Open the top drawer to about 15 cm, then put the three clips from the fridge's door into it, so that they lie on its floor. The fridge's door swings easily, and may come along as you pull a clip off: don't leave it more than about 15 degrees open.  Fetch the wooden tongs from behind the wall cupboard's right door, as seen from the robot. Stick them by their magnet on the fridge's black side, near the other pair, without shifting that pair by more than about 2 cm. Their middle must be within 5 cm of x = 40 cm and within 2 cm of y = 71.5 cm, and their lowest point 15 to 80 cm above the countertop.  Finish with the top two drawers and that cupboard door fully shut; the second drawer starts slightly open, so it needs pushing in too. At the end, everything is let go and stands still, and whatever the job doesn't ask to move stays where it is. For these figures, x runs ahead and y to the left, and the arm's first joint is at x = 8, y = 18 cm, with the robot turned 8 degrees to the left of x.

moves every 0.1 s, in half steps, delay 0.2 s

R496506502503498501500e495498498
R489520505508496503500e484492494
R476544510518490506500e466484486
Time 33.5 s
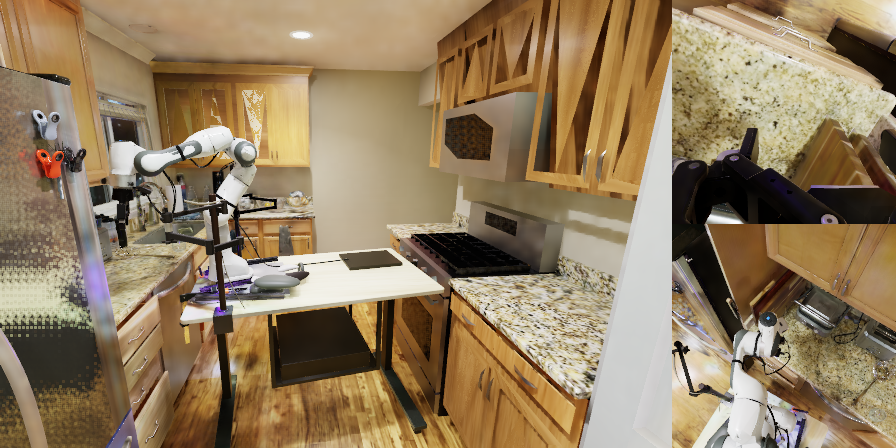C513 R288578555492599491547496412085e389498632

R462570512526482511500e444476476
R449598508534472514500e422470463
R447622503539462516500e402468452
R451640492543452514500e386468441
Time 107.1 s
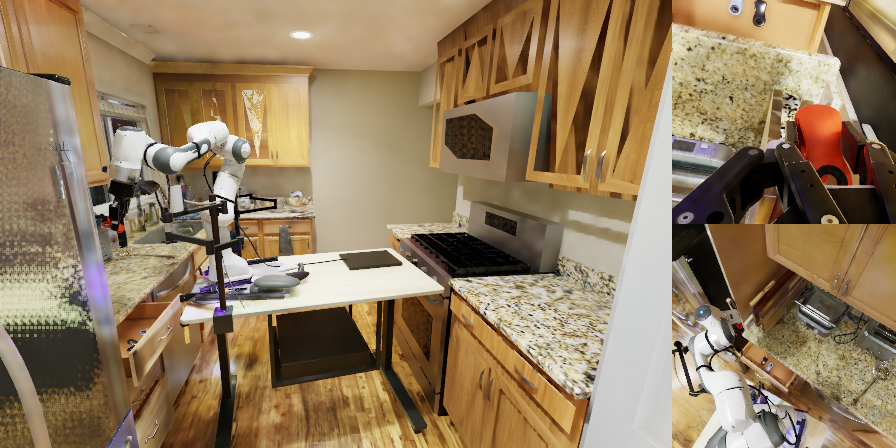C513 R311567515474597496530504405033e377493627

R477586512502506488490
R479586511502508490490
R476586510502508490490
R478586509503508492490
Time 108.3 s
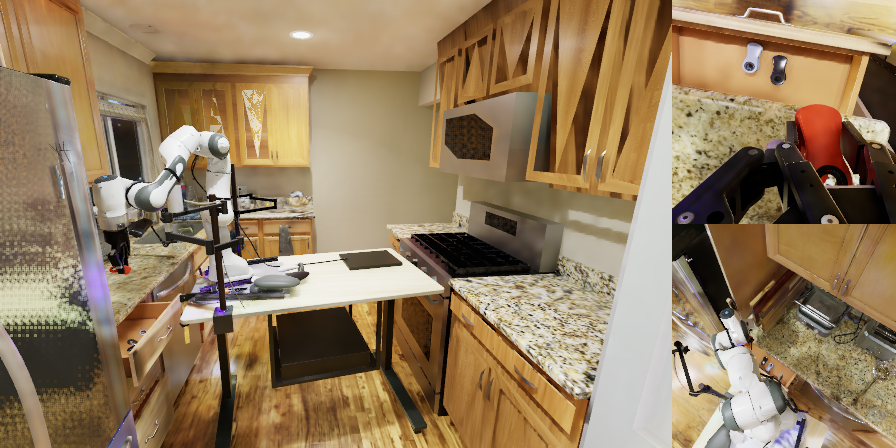C513 R307610521494599511525512404033e358492610

R487592499505512507490
R488592498505512507490
R488592498505512507490
R488592496505512507490
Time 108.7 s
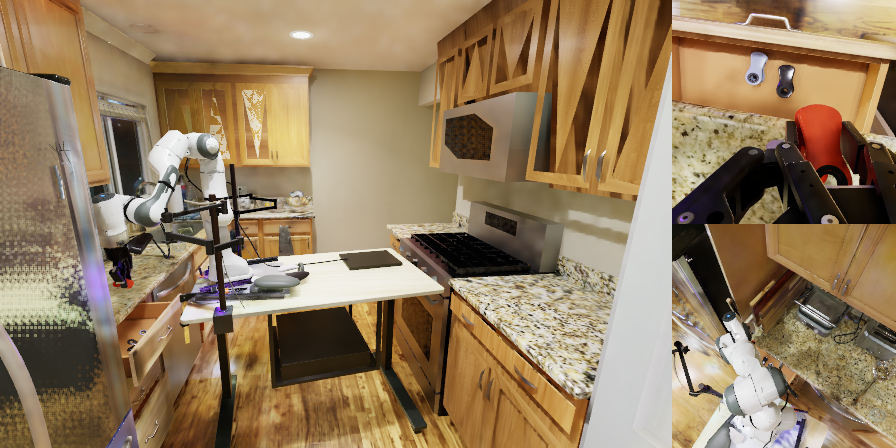C513 R306625522496598517522518404033e348494602

R486592493504512505490
R485590489504512505490
R482590488504512505490
R481592486502512506490
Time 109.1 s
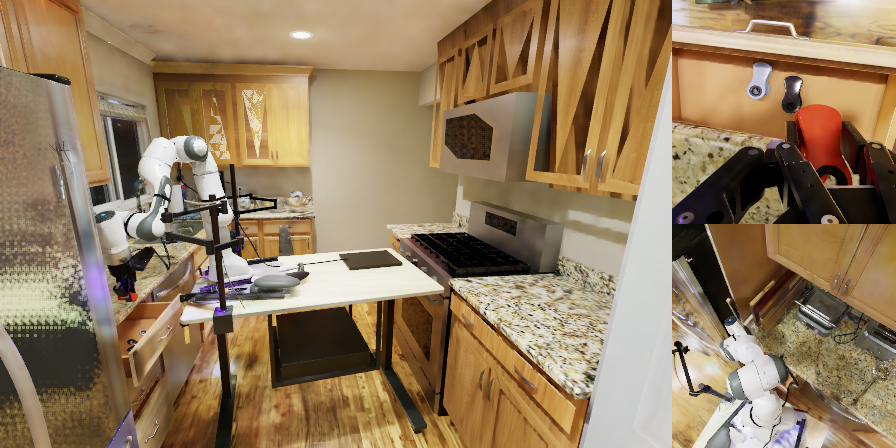C513 R307640524497597522520523405033e339498594

R483594485502512506490
R484584483500510506490
R486578482499508507490
R483572481497508508490
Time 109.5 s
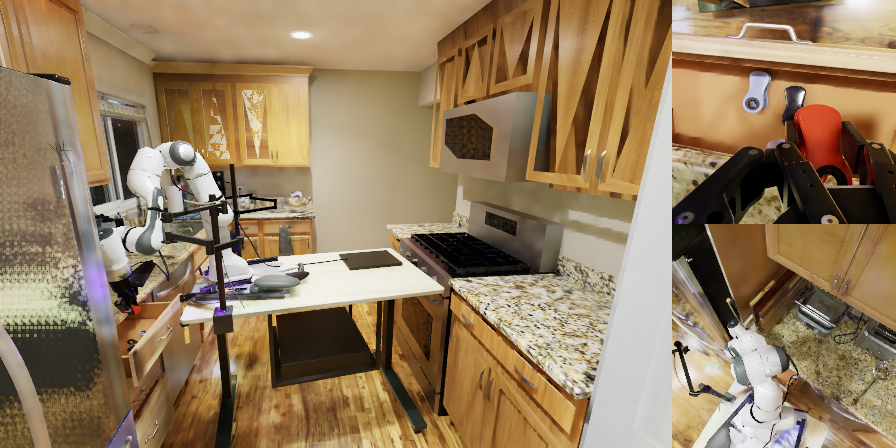C513 R307654525499596526517526405033e329504586

R483572481497506508490
R481572482495506509490
R481572482495506509490
R479574481495506509490
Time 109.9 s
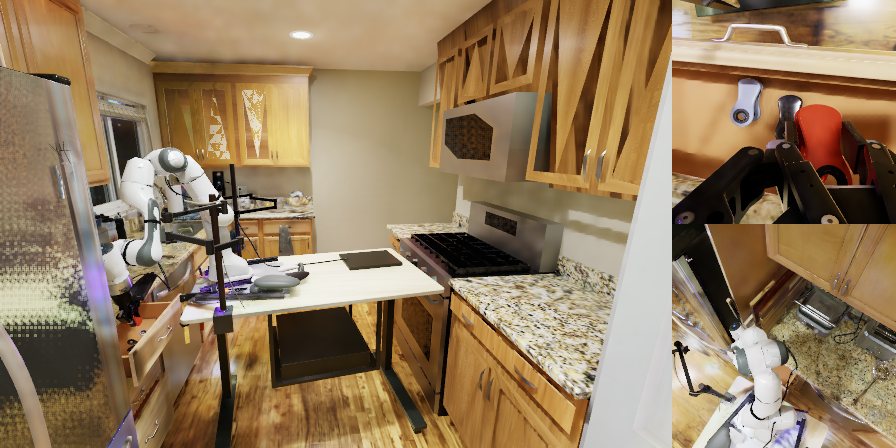C513 R306666525500596528516527405033e322512579

R477574481495504509490
R476574480496504510490
R476572480496504510490
R478566479495504509490
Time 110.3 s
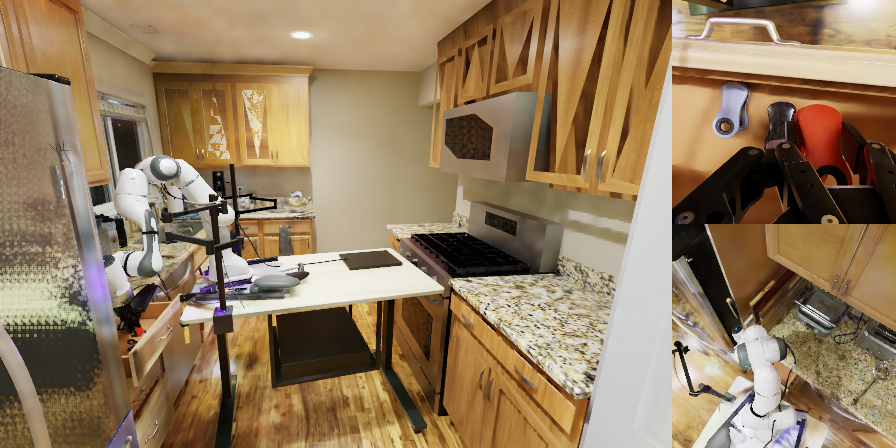C513 R306678525500596528516527405033e318519573

R480550478495504509490
R481540480495504509490
R481532480493504509490
R481524482493504509490
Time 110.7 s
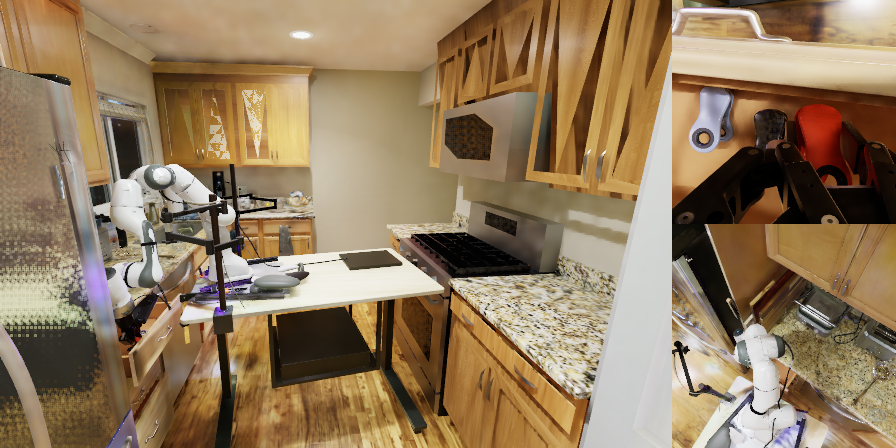C513 R305689525500596528516528405033e315527568

R483520481493504509490
R484514483495504509490
R484510483495504509490
R484510483495504509490
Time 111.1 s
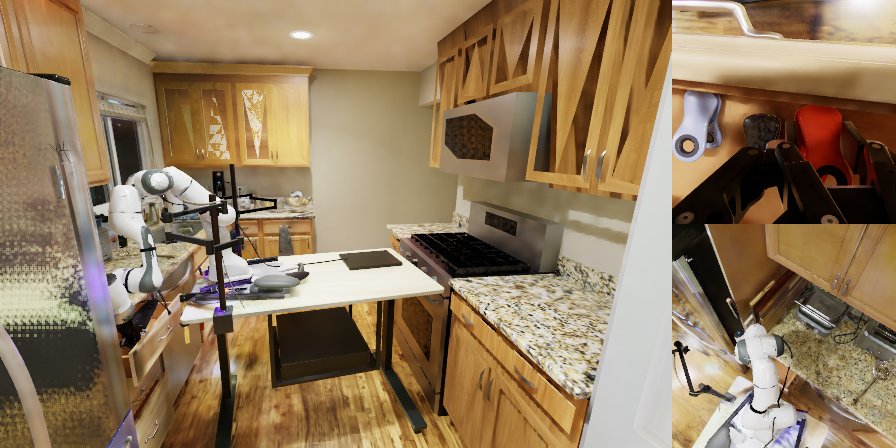C513 R304694525500596528516528405033e313531566

R484510483495504509490
R485508485493504509490
R485502485493504509490
R485498485493504509490
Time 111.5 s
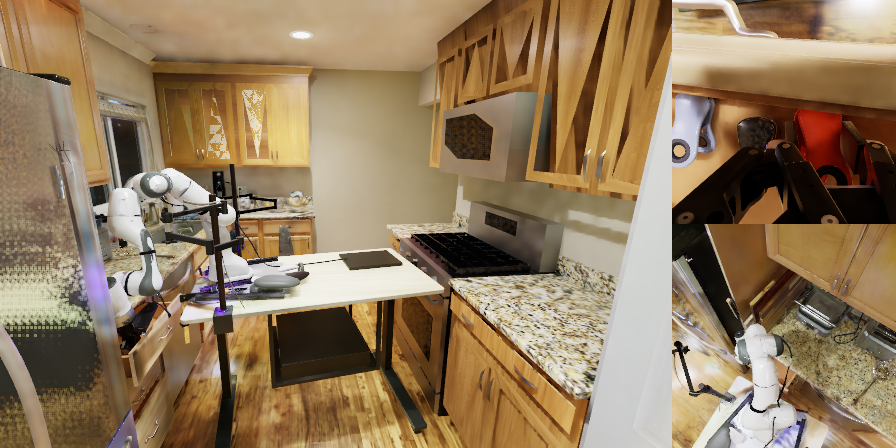C513 R304697525500596528516528405033e313534564

R485492485495504509490
R485490485495504509490
R487488484495504509490
R487488486495504509490
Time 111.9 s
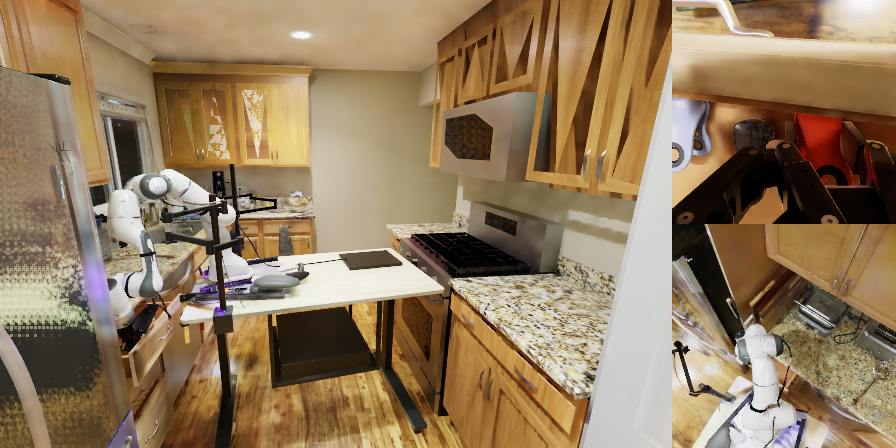C513 R304699525500596528516527405033e312535564

R488490488495504509490
R492490492498504505490
R495490498
R496490502
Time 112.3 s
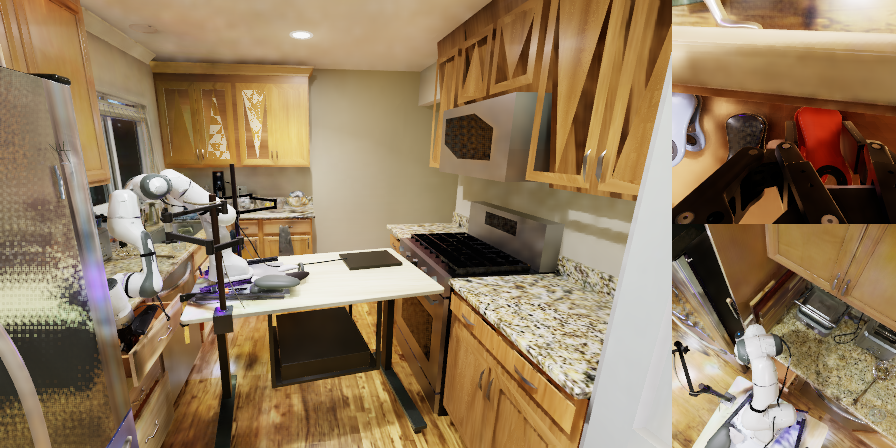C513 R303698523498596526514526404033e313535563

R497490503
R500494504
R502496506
R505498507
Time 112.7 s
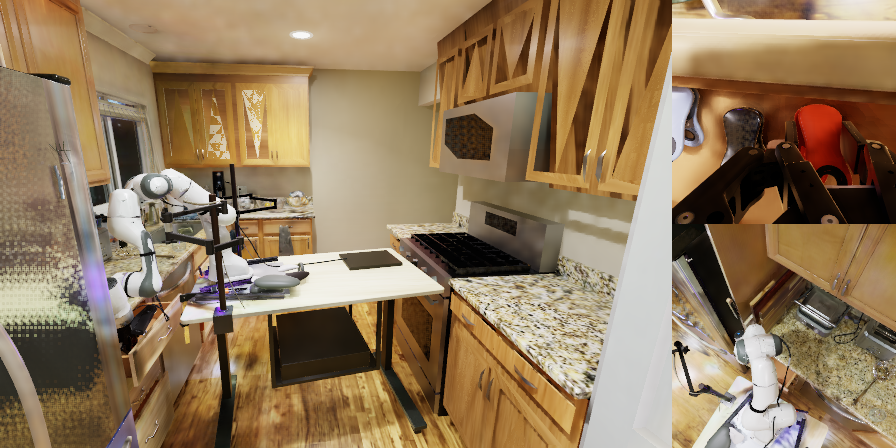C513 R302697522497597525512526404033e313535563

R506498508
R505498507
R502498506
hold
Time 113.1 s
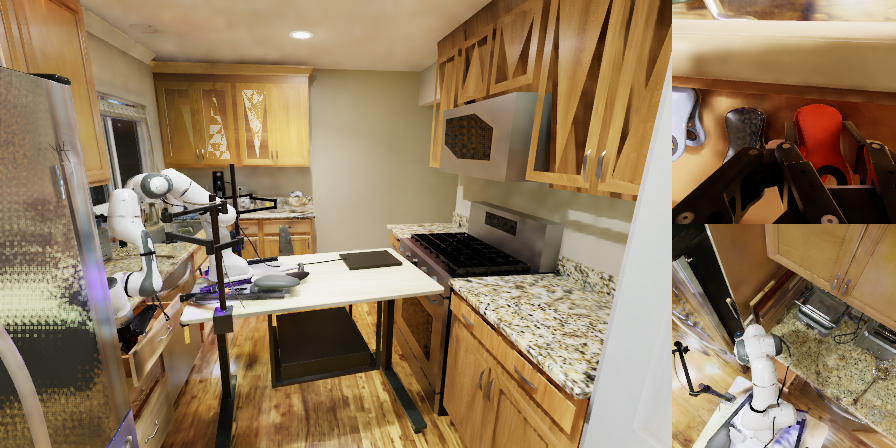C513 R302697522497597526512526404033e314534563

hold
hold
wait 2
R500500500500500500517
R500498500500500500517
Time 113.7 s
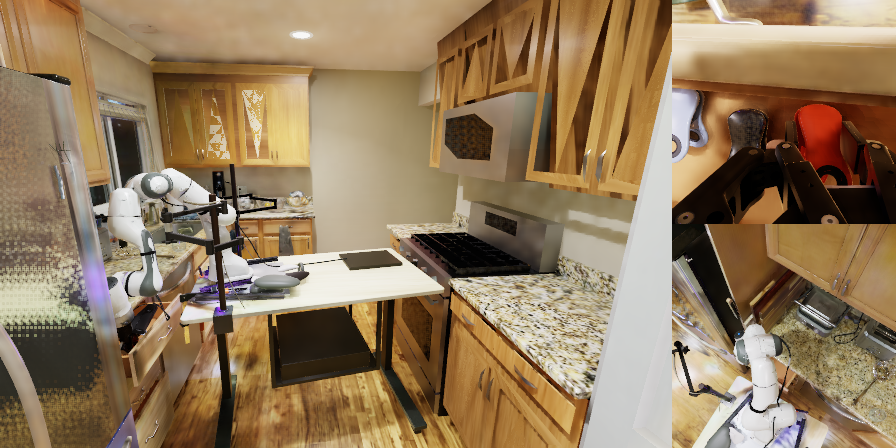C513 R302697523497597526513526404033e314534564

R500498500500500500517
R500498500500500500510
R502466499
R504434500
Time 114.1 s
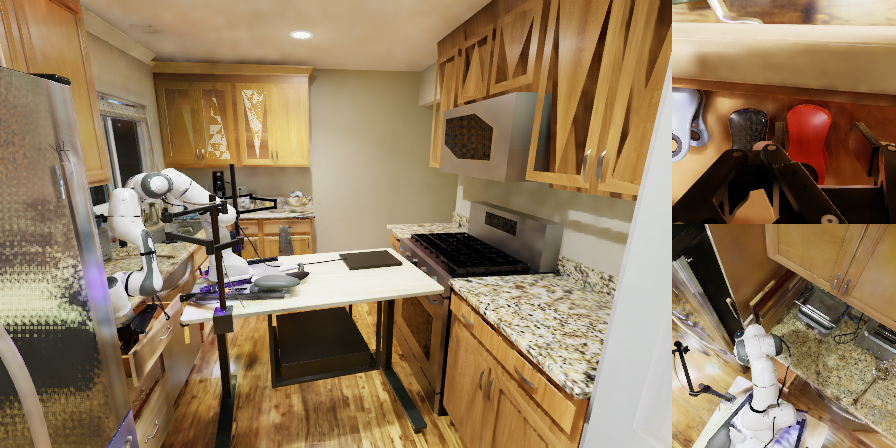C513 R302697523497597526512526404049e314533564

R508388499
R513354499
R526342504499494498500
R538342512501490497500
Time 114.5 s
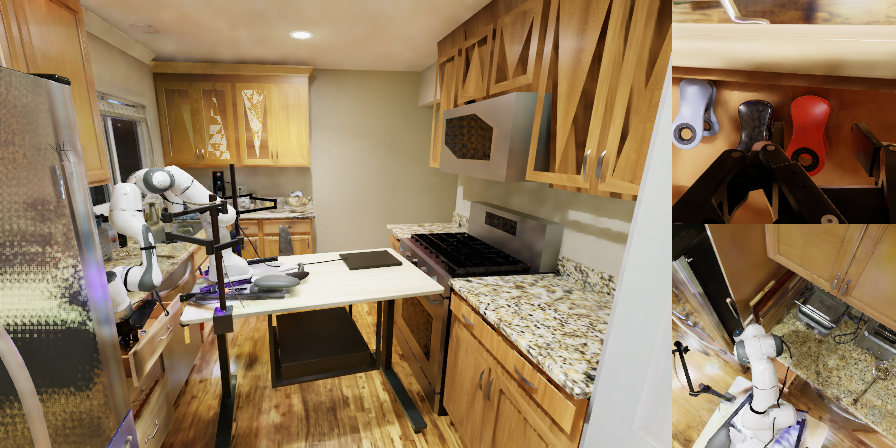C513 R302689522496596526511527404050e316528567

R562384519501484497486
R584426523503480497486
R592460522503476497490
R597490520504476494489
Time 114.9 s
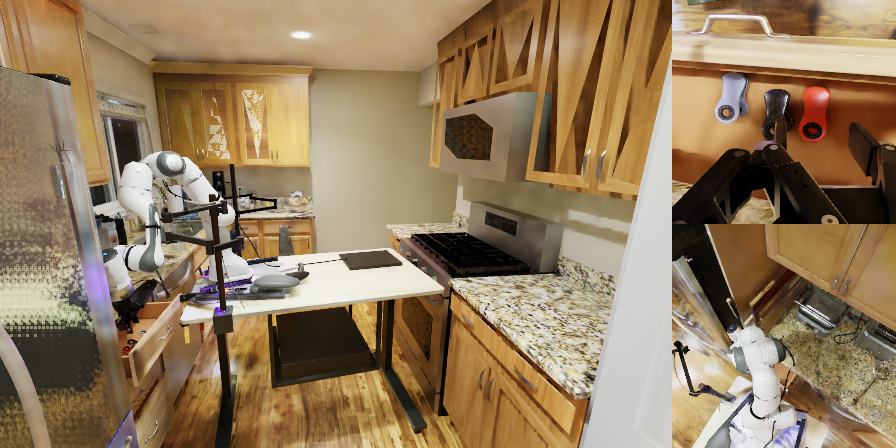C513 R308668522494596527514527405042e323513576

R597506514505474496491
R592512507503476497490
R567540500500480500495
R543564495498484505500
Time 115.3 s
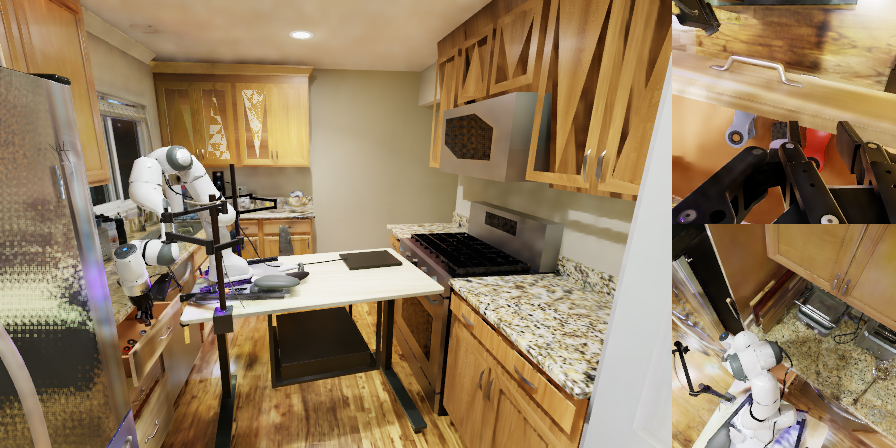C513 R322666526493595529525530408028e329509578

R524584490496490506500
R511600485495494504500
R500608480495496504500
R486586471494496507500
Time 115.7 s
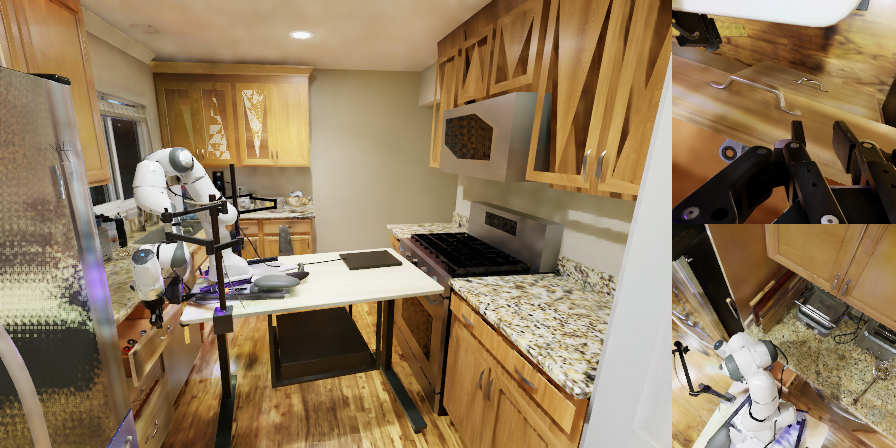C513 R329671529487595530532533411024e332511573

R477564466493496509500
R471542462492496512500
R469528463492496512500
R468522466492494512500
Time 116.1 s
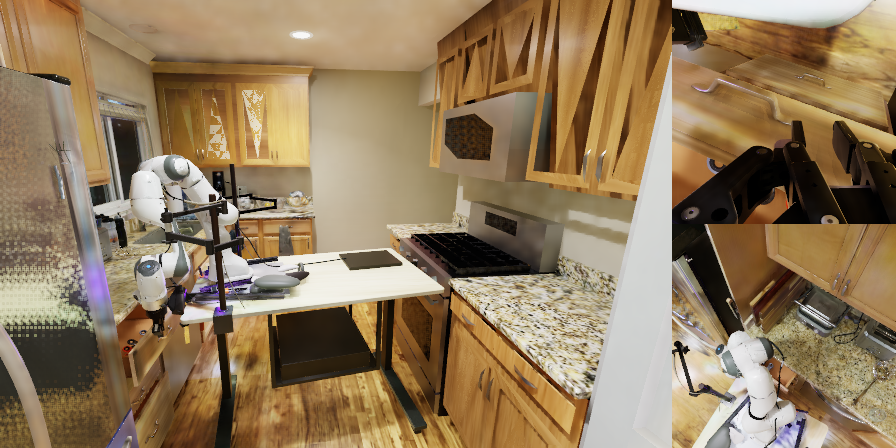C513 R327681530482594530532534412024e331517567

R469520467492494512500
R466522471493494514500
R456522468492492516500
R433532465493490525500
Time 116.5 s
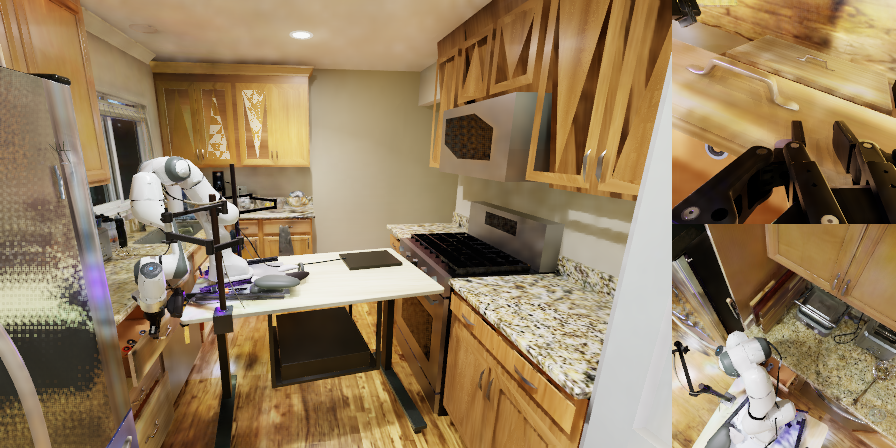C513 R323682528475593528532535412024e332518565

R413544463491488530500
R410548462493488529500
R408564463495490524500
R411578464497492519500
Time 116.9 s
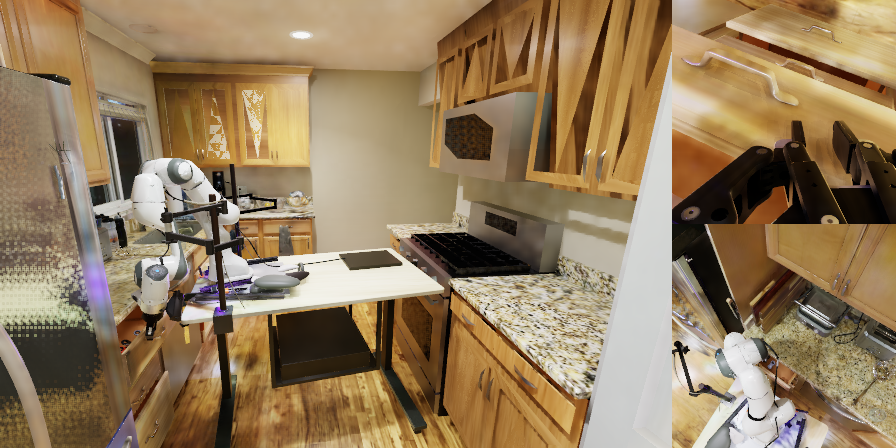C513 R316683527463590524531536412024e335520562

R414586467496494517500
R410592466497494514500
R411590468496494512500
R416582466496494512500
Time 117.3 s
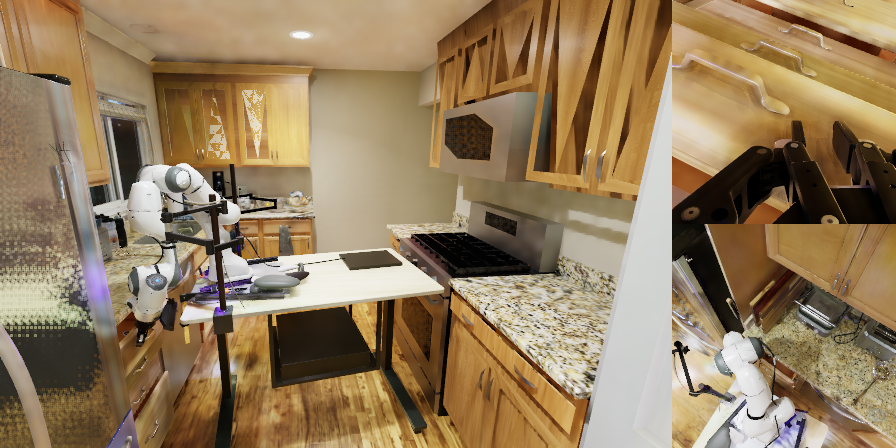C513 R305690525454586522530538412024e335527557

R437564470497494508500
R445552471497494508500
R452544473496494506500
R454538474496492506500
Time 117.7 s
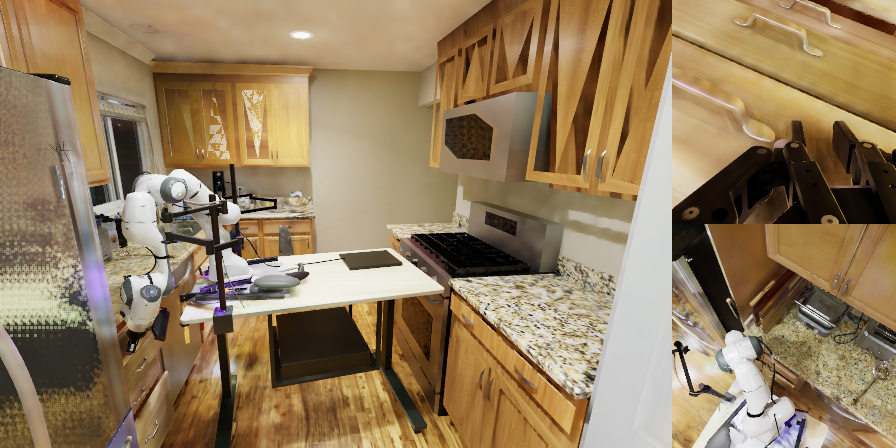C513 R295697524450584521528539412024e333535552

R455536476498492505500
R458534477497494503500
R462532477497494503500
R469530478497494503500
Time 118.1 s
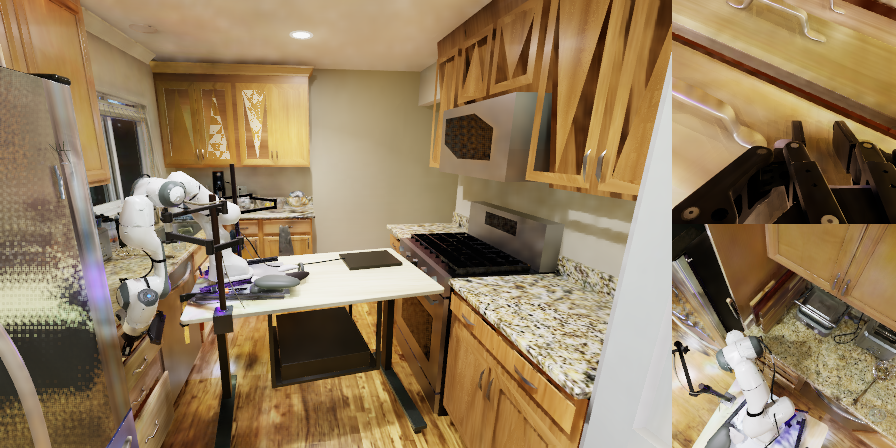C513 R290699523447582520528540413024e332538551

R472528479498494501500
R473526481
R473526481
R471526482497494499500
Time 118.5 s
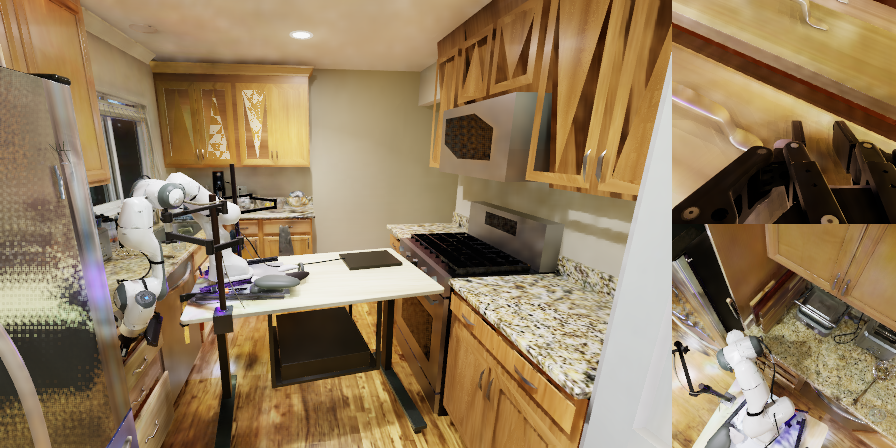C513 R287700522446582520527540412024e331540551

R475526482497494499500
R478526483499494498500
R482524484499494498500
R485524485499494498500
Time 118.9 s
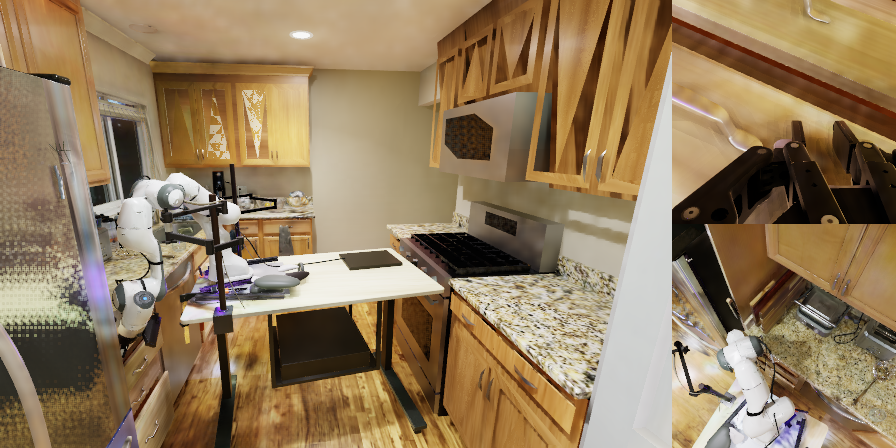C513 R285700522445581520527540412024e331540551

R487524484498494496500
R487524484498494496500
R487522486499494498500
R488518492
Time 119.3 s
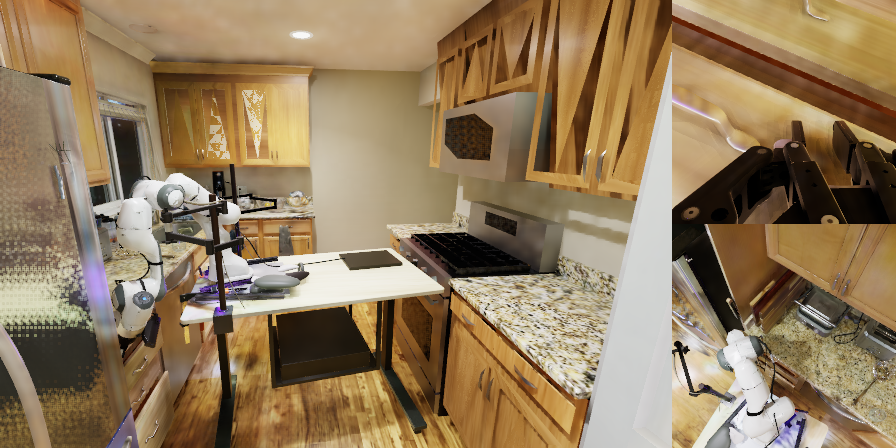C513 R285701521445581520527539412024e331541550

R490510496
R490504496
R488500496
R488496498
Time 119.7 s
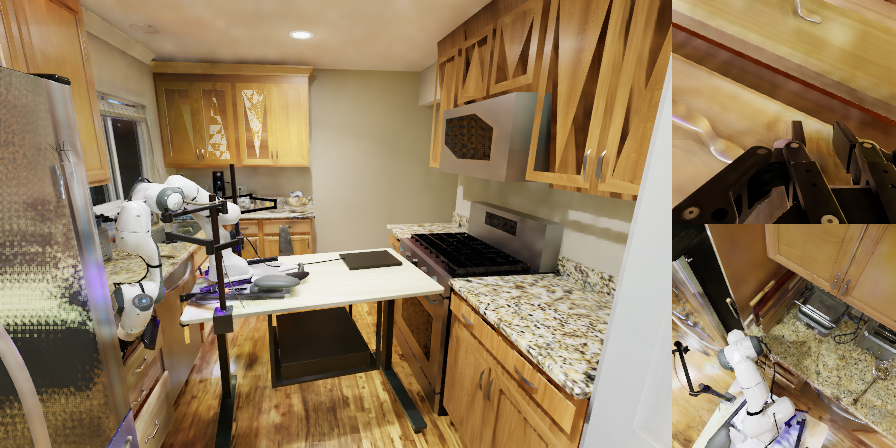C513 R285704520446582518529539413024e330543550

R488496498
R488496498
R488496498
R488496498
R488496498
R488496498
R488496498
R519496499501500497500
R549496499502500495500
R577498498501502493500
R600514501502504490500
R613530507502504490500
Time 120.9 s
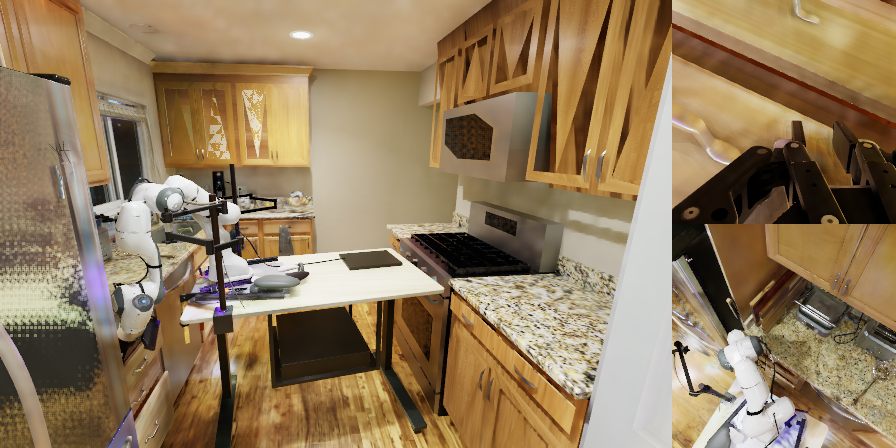C513 R286704520446582518530538413024e330544549

R604534515503506492500
R578556519503506497500
R553574519503508501500
R537590515502508504500
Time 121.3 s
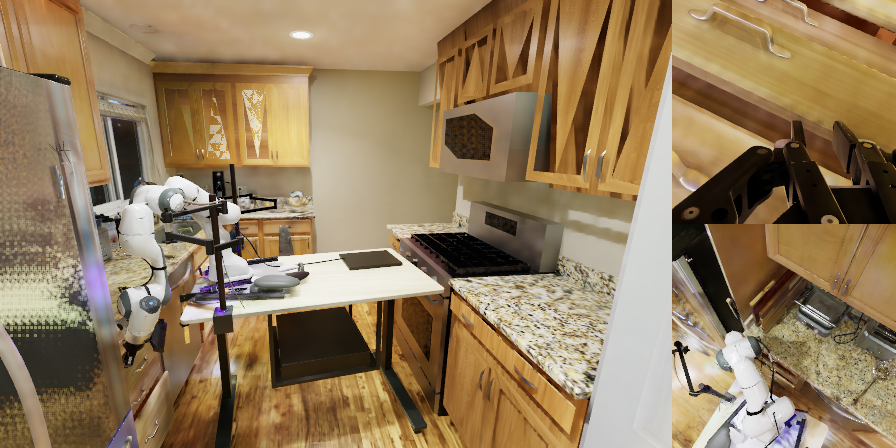C513 R296708518450585517533537413024e332546548

R517590510500506506500
R502584506498504512500
R489558500497502514500
R483534496496500517500
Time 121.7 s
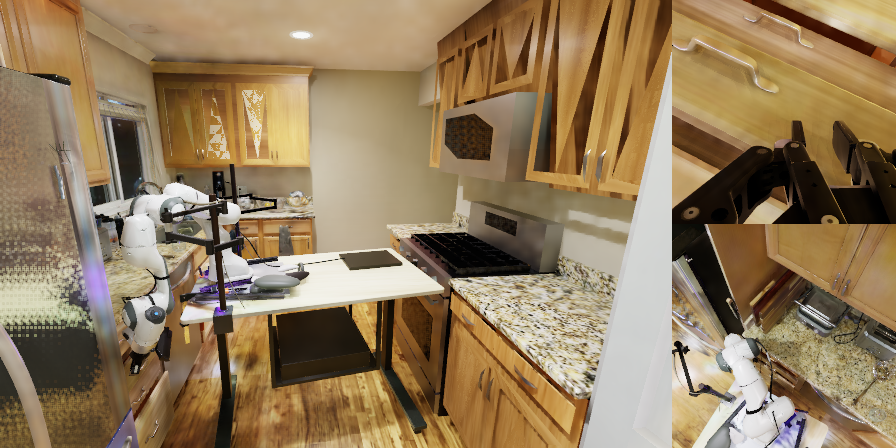C513 R298719519450584519533538414024e333555545

R481514495496500517500
R480500493496500517500
R479496496496500517500
R472492496497500519500
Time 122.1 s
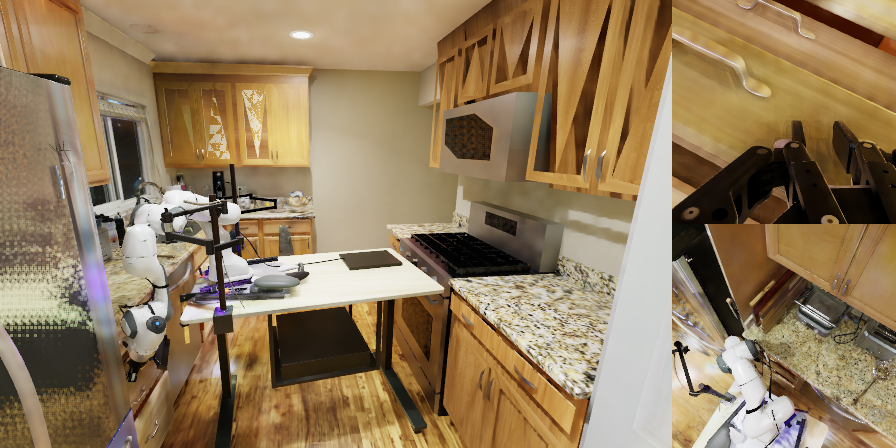C513 R293726519445582517532539414024e334563543

R477492497496502517500
R479492496497502514500
R481492497496502512500
R484490498496502512500
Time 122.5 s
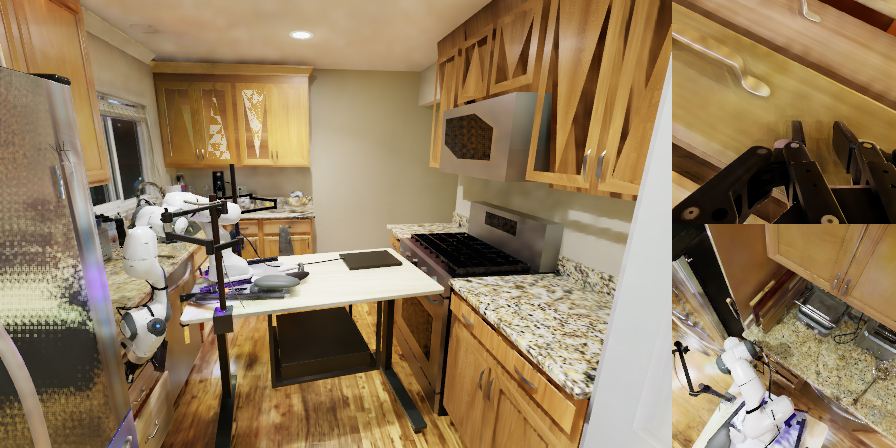C513 R289726518441579516531540414024e335565543

R491490499496502512500
R493490499498502510500
R493490499498502510500
R497490499499502507500
